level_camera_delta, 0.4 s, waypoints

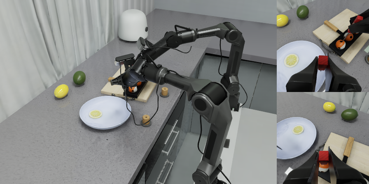R -21 592 1071, -78 62 -9, -12 -1 99, 13. L -54 585 933, -30 68 67, 92 1 40, 13. Camera 747, 0 56 83, 100 0 0

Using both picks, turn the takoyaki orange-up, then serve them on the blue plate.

R512508502500500497487 L500500499501500500487
